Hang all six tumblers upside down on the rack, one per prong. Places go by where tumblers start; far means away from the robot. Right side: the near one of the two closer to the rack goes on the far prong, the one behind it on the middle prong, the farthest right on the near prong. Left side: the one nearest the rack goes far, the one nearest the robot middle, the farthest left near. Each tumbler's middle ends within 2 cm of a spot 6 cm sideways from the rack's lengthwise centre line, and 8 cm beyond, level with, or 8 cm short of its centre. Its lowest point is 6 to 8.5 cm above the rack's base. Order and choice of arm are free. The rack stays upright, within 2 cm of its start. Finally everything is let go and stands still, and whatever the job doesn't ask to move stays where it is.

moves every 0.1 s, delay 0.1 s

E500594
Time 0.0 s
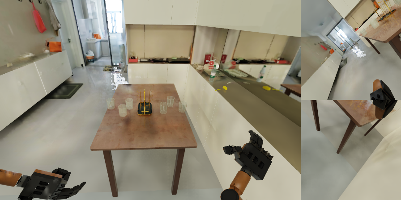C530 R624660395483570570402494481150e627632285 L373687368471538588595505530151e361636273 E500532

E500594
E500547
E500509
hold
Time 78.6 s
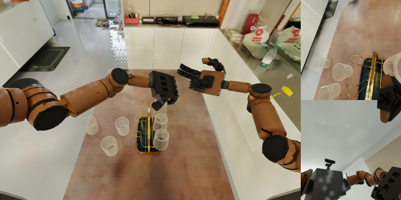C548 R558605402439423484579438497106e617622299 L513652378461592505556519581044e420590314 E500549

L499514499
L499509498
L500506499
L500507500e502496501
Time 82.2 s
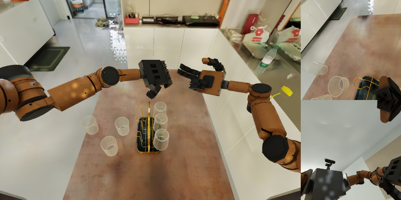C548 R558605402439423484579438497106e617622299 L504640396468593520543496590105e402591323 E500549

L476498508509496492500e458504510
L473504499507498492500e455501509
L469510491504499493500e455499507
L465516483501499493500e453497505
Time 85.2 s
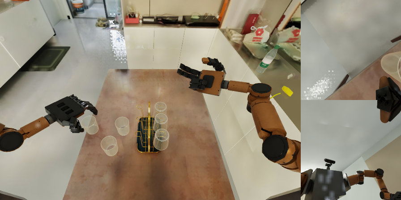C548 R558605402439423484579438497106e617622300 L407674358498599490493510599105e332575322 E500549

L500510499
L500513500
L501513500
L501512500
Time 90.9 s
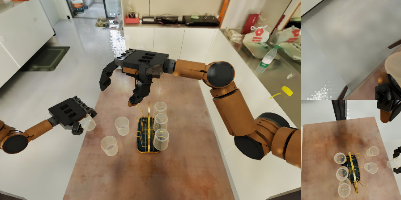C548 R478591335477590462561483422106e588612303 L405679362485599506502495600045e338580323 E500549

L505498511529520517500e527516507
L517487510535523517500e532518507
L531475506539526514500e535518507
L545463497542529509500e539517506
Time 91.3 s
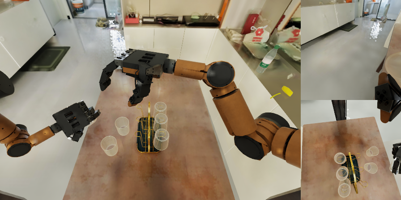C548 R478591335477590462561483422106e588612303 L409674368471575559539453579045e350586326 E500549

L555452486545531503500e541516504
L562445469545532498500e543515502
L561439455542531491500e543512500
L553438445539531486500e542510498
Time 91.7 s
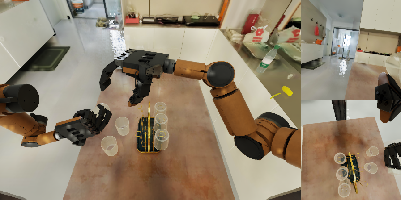C548 R478591335477590462561483422106e588612303 L433651359509514599561421506045e368593328 E500549

L541441438535529482500e540507496
L529447438529527480500e537506495
L518455444523524481500e533503495
L508465455518519483500e526501495
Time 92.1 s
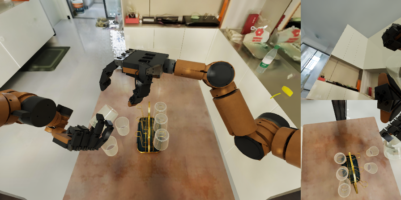C548 R478591335477590462561483422106e588612303 L449625333544457579527422443045e384596327 E500549

L503476468512514487500e519501496
L501487481506509493500e511500497
L500496493502503498500e503500499
hold
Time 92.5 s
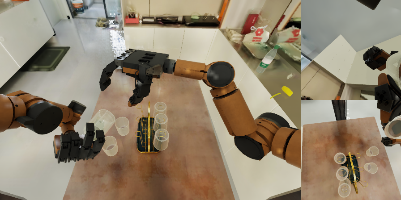C548 R478591335477590462561483422106e588612303 L451616321548438562503430428045e392597325 E500549

hold
hold
hold
L512489509499498499500e505493503
L536463527498495497500e517474510
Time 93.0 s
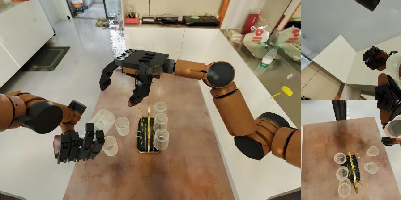C548 R478591335477590462561483422106e588612303 L452615322548438563503430429045e393595326 E500549

L550443535496494495500e525460513
L539450526497496495500e520467509
L516478510e508485503
L502496501
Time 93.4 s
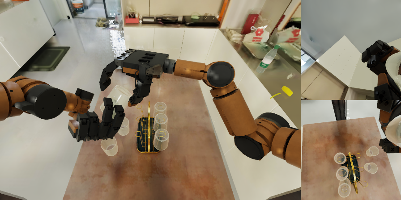C548 R478591335477590462561483422106e588612303 L468597333540439568504427432045e400584329 E500549

hold
hold
hold
R499500500500500500483
R499500501500500500483
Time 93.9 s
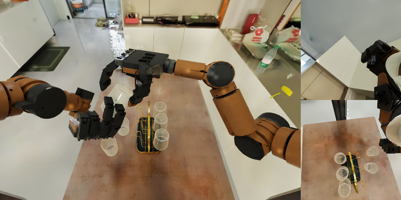C548 R478591335477590462561483422098e588612303 L468596333540439568504427432045e400583329 E500549

R498499501
R498499501e505497510
R498499502e507497511
R499500503
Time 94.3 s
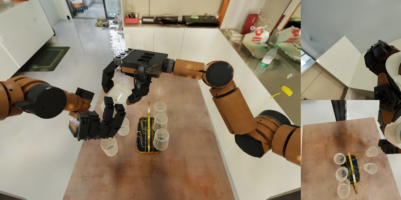C548 R477591335477590462561483422089e589611305 L468596333540439568504427432045e400583329 E500549

R498499502
hold
R499500500500500500460
R500500500500500500460 Le495499501
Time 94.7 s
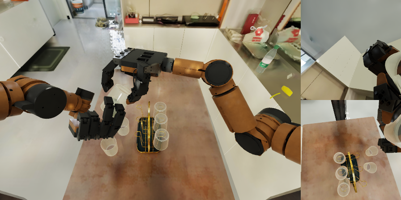C548 R477590336477590462561483422076e589611306 L468596333540439568504427432044e400583329 E500549

R500500500500500500482 Le495499501
R500500500500500500494
hold
hold
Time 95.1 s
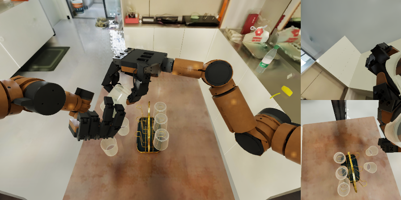C548 R477591336477590462561483422047e589611306 L468596333540439568504427432044e399583330 E500549

hold
hold
L500500500500500501540
L500500500500500501540
L500500500500500500535
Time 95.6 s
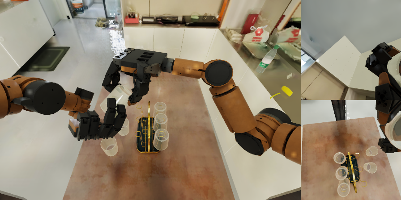C548 R477590336477590462561483422043e589611306 L468596333540439568504427432076e399583330 E500549

L500501500500500500524
L500501500500500500507
hold
hold
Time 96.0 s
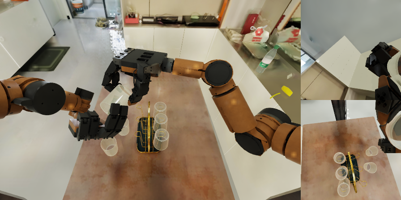C548 R477590336477590462561483422044e589611306 L468596333540439568504427432106e398585329 E500549

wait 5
L496507496e498506498
L485527486e493522492
L473547473e487539484
L464557462e482547477
L461555457e480546473
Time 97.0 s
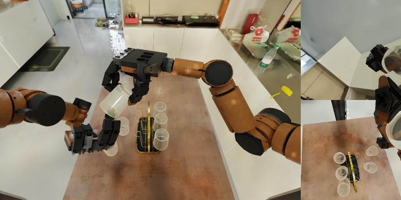C548 R477590336477590462561483422044e589611306 L459610324539438568504427431105e395595324 E500549

L465544460e482537475
L477527473e489522483
L492510490e496507494
L499502498
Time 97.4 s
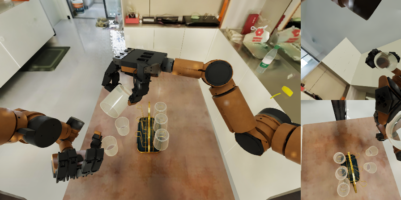C548 R477590336477590462561483422044e589611306 L447626311540439568504427432105e389609315 E500549

hold
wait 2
L501500502498499500500e500500500
L502499507494496500500e499501499
L503500513487491500500e498502498
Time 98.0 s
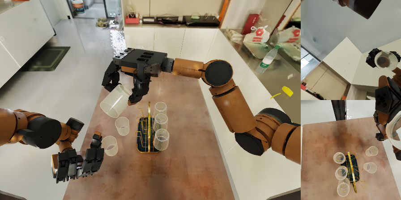C548 R477590336477590462561483422044e589611306 L447626311539441571505425434105e388610315 E500549

L504501521481487500500e497504496
L504504527476484499500e497504494
L501508532471481498500e496506492
L497514534466480497500e496506492
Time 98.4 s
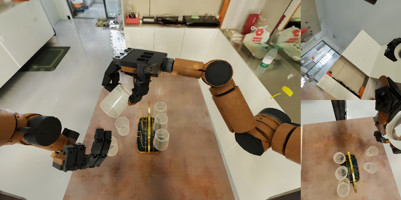C548 R477590336477590462561483422044e589611306 L449627322520468593516408465105e387611313 E500549

L493520534463479495500e497506491
L489527531461478493500e497507490
L486533525459478491500e497507490
L485537516458479489500e497506490
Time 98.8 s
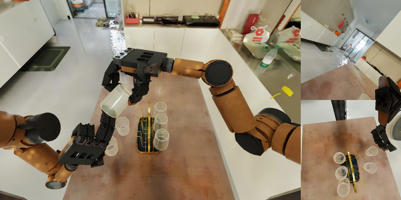C548 R477590336477590462561483422044e589611306 L445638336488526596508404527105e386614308 E500549

L487540507459480487500e498506490
L490540498460481486500e499506490
L494537490462482484500e499505491
L499532484465484483500e500505491
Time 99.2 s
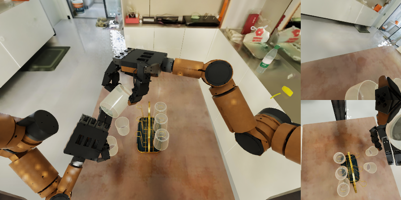C548 R477590336477590462561483422044e589611306 L440655338477581554474441576105e385617304 E500549

L504526480468486484500e500504492
L508519478472487485500e501504492
L510514479477489486500e501504493
L510509483482492488500e501503495
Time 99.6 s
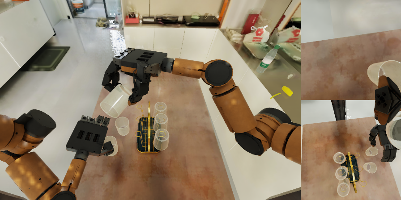C548 R477590336477590462561483422044e589611306 L443666329493600507447490584105e385619301 E500549

L508505487487494492500e501502497
L504502493493497496500e501501498
L501500498e500500499
hold
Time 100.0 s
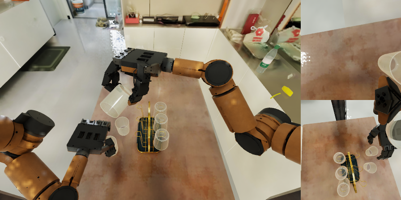C548 R477590336477590462561483422044e589611306 L446668324504599491441510580105e386619299 E500549

hold
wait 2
R498507497502499497500e499499500
R496525488507497489500e495497500
R497545481513496480500e491495500
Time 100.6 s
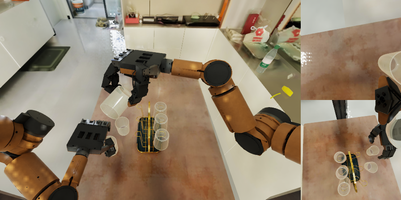C548 R476594335482592465561482423044e588610306 L445668324504599491441510580105e385619299 E500549

R502556483518497474500e489494501
R510557490521498471500e487492501
R517550499522499471500e487491501
R521537507520501475500e488492501
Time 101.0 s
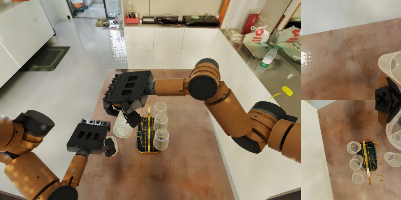C548 R479618330523597493556481419044e584608306 L445668324504599491441510580105e385619299 E500549

R519523510516502482500e492494500
R512511507510501489500e495497500
R504503503504500496500e498498500
hold
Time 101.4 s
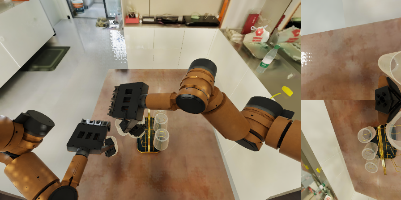C548 R486627333546588511550485415044e580605306 L445668324504599491441510580105e385619299 E500549

hold
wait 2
R500506500 L501501499
R499512501499501499500
R499514501 L501501499
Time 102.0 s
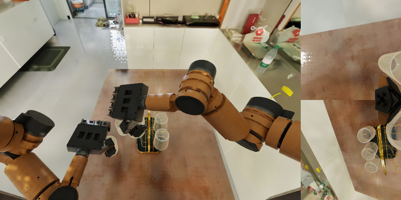C548 R486629333546588511550485415044e580606306 L446668324504599491441510580105e385620299 E500549

R498513501500501498500 Le494507489
R499514501e497504491 L501501499e492508487
R498513501499501499500e498505490 L499503499
R499511499
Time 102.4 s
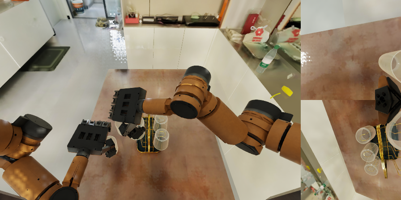C548 R485635334548587510548484414044e580607304 L446669324504599491441510580105e384621296 E500549

R499510499500500499500 L500504500
R499513500500500498500 L501508500e495505490
R499514500 L500509500e494506488
R499514500500500498500 L498509499
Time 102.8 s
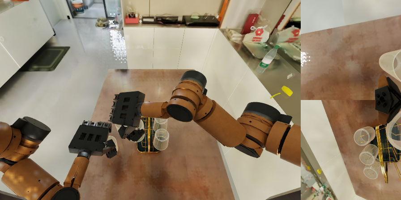C548 R485640334550586509547482414044e580608302 L446671324504599491442510581105e383623294 E500549

R500514500 L499508500
R499513499500500498500 L500508500
R499514499 L500508500
R499508500500500499500 L500505500
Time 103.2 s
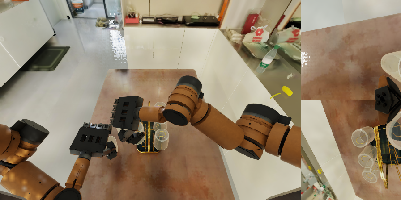C548 R484646334552585509547481414044e580609301 L446675324504599491441510580105e382624292 E500549

R501509500 L500506500
R502512500 L500508500e497504492
R503514500 L500508499e497504492
R502514500 L499509499
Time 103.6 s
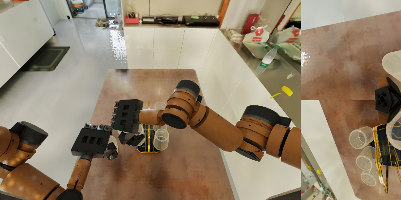C548 R485651334553584509546481414044e580610300 L446678324504599491441510580105e381624290 E500549

R502514499 L500508500
R502514499 L500508500
R502514500 L500508500
R502509500 L500505500
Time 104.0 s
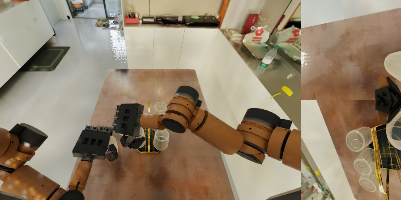C548 R485657334553584509546481414044e582613298 L446681324504599491441510580105e381625289 E500549

R501507500 L500506503500500499485
R501508500 L500508507500500499485
R501505500500500500540 L499505505500500501460
R500501500500500500540 L499501501500499500460
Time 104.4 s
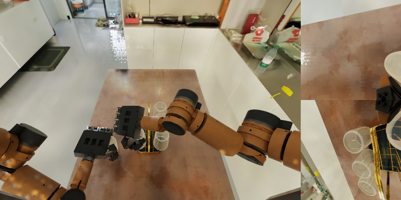C548 R486660334553584509546481414057e583614298 L446684325505599491442510580076e380625288 E500549

R500500500500500500516 L500500500500499500483
R500500500500500500505 L500500500500500500495
hold
hold
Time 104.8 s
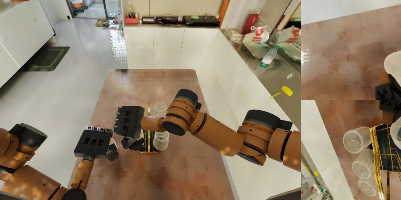C548 R486660334553584509546481414087e583614298 L446684326505599491441510580046e381625288 E500549

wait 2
R500494500 L500494500
R500488500 L500489500
R500487500 L501488500
R500487500 L500487500
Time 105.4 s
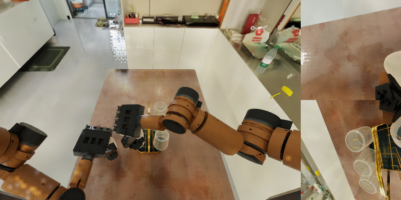C548 R486657334553584509546480414087e583613298 L446681325505599491441510580046e380625289 E500549

R500491500 L500492500
R499491500500500500519 L501493500
R499488500500500500519 L500489500
R500486500500500500505 L500487500
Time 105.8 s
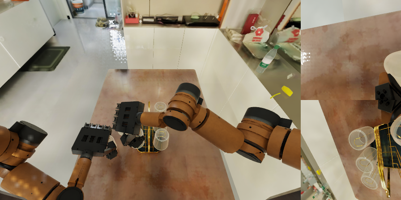C548 R486652334553584509546480414103e582612299 L446677325505599491441510580045e380624290 E500549

R500486500 L500487501
R499492500 L500493501
R499498500
hold
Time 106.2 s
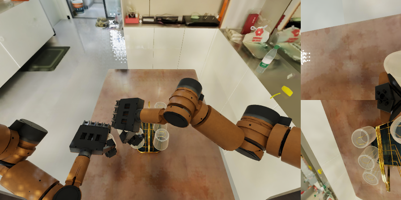C548 R486648334553584509546480414106e581610300 L446673326505599491441510580045e381624292 E500549

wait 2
R497495498497500503500e501500501
R488482491491499511500e503501501
R479462487484500520500e506502502
R477441490480501527500e508502503
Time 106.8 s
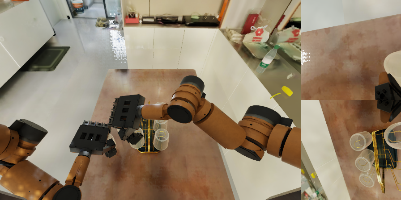C548 R481641331542591500550477416106e582611301 L446673326505599491441511580045e380624292 E500549

R481423498479501532500e510503503
R492414508480502533500e511503503
R504415517484504530500e511503503
R511430519488504524500e509502503
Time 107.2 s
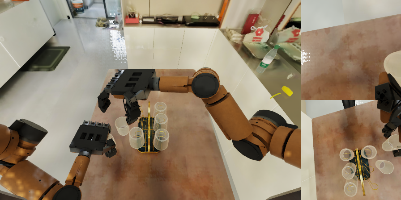C548 R475607331495595470559478422106e586612302 L446673326505599491441511580045e380624292 E500549

R510458514494502515500e506502502
R505486506498501505500e503501500
R501498501
hold
